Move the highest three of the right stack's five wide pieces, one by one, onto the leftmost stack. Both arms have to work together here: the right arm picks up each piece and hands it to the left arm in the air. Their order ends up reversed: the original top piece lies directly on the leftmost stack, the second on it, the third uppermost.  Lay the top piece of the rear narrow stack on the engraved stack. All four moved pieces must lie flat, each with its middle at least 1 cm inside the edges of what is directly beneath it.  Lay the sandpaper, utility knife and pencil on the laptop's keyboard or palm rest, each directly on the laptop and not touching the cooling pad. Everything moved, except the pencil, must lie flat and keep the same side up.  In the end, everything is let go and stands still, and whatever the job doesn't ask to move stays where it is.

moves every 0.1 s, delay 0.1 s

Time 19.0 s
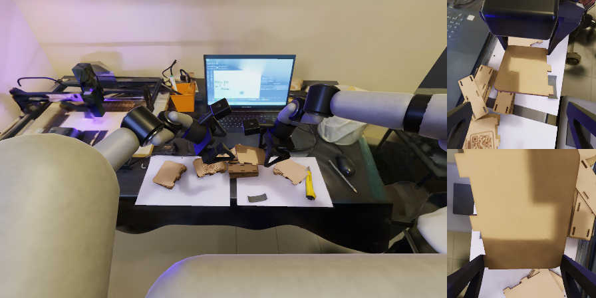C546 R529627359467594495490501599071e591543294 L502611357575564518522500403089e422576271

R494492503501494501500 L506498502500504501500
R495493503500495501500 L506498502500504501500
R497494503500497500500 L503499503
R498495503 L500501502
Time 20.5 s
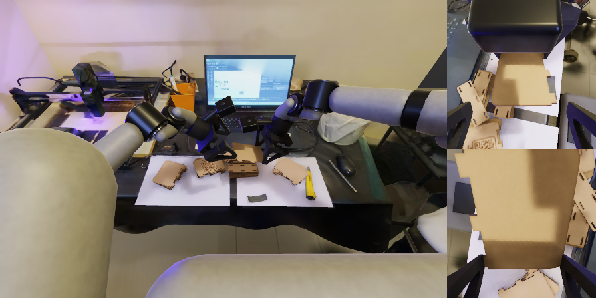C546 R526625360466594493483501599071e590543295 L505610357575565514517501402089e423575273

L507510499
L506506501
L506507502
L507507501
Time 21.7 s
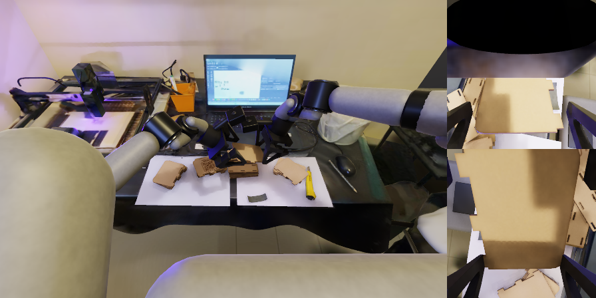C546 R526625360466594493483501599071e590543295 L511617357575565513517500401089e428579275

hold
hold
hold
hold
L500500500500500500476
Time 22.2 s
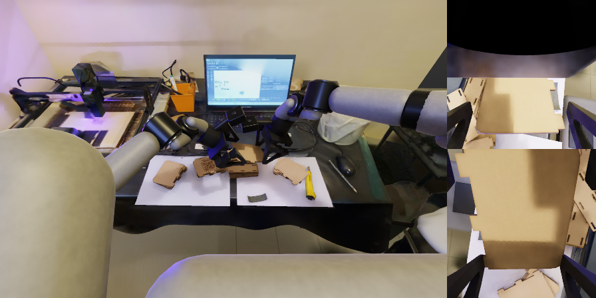C546 R526625360466594493483501599071e590543295 L511617358575565513517501401089e428579275

L500500500500500500476
L500500500500500500488
L500500499500500500495
L500500499500500500495
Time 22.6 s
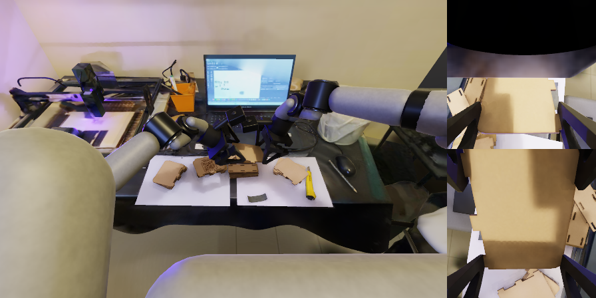C546 R526625360466594493483501599071e590543295 L511617358575565514517501401071e428579275

L500500500500500500495
L500500500500500500505
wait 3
R500500500500500500519
R500500500500500500519
R500500500500500500513
hold
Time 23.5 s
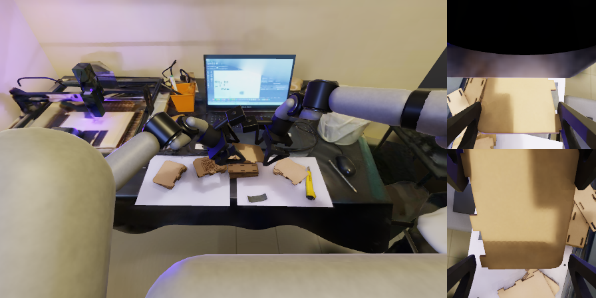C546 R526625360466594493483501599088e590543295 L511617358575565514517501401071e428579275

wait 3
R503501500 L498498499
R506503501 L495496499
R515507502500502499500 L488493498500498499500
R523511503500504499500 L481491498500497499500
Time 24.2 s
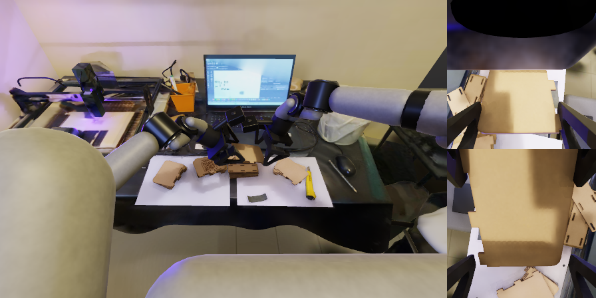C546 R527625361466594494483500599089e591543295 L509616358575564514518502402071e426579273

R527514502500510497500 L474500498500492498500
R527517500500515495500 L472510497500488496500
R522518496499517495500 L471518495499486495500
R516518493499517496500 L472521494499485494500
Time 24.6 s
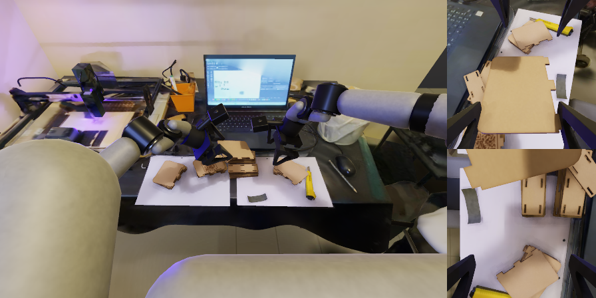C546 R536628364470595501498499600089e592543294 L499616358575561525530503405071e423579267

R517519492498518496500 L472519496501484494500
R519519491497518495500 L473519496501485495500
R519518492497518495500 L473520495501485495500
R517517494497518496500 L473518497502485494500
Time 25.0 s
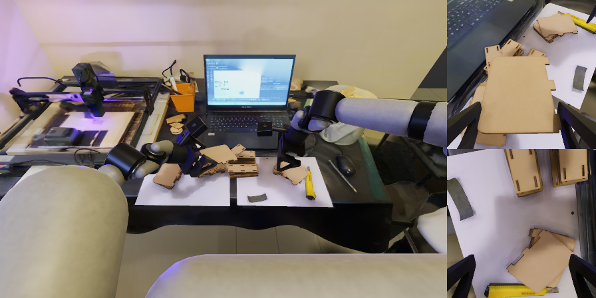C546 R543634362478597506523499597089e593546293 L487623358571555544551502414071e421584255

R515516495497518496500 L473519496502485494500
R514516494497518496500 L473520496502484495500
R513517493497518496500 L472519497502484495500
R514518493496518496500 L472519498502484495500
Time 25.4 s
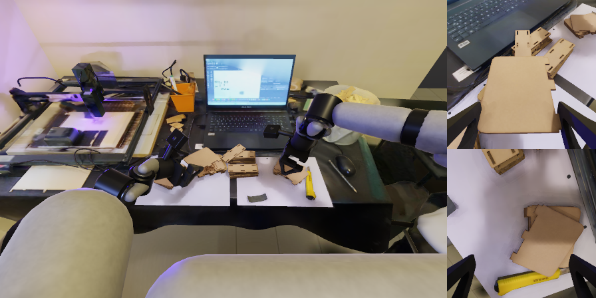C546 R550639362487599508547499588089e592550293 L475630358562548561569502428071e422589245

R514519493495518497500 L470519499503484495500
R513518492495518497500 L471519498503484495500
R513518492495517497500 L472519498503484496500
R511517492496514498500 L475516499503486496500
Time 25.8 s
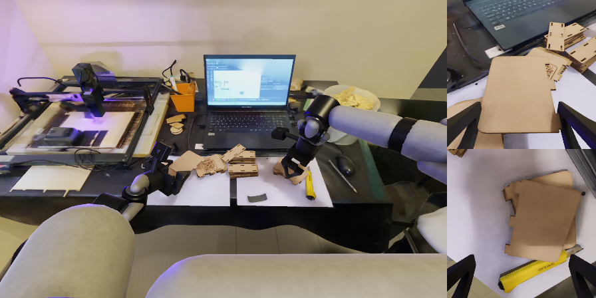C546 R557644361494600507568499573089e590556294 L464637358549542576583502445071e427594237

R507514493496510498500 L481511499502490497500
R506512492496509499500 L484509499502492498500
R504509494497508500500 L485507500502492499500
R504509494497507499500 L486508500502493499500
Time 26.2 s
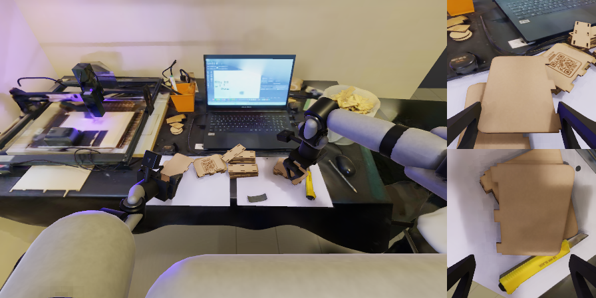C546 R561647361498600504579500561089e588562294 L456641358539537585591500458071e431598233

R504509494497506499500 L489507500502495499500
R501508494498505500500 L490506500501495499500
R501506495498504500500 L491504499500496500500
R502507494497503500500e497496503 L492503499501496500500
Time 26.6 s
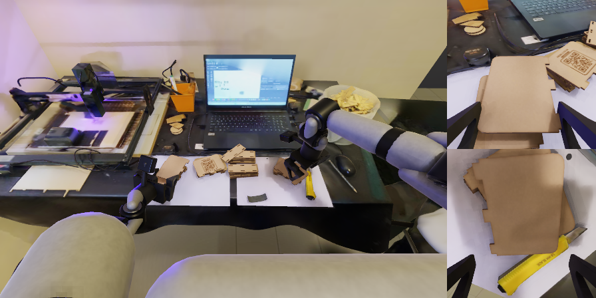C546 R563649360499600503583499556089e587563294 L453643358535535587593499463071e433599232

R501507495498504500500e496495504 L491504500501496500500
R503503499499504499500 L491506499501496500500
L493504499
L496502499
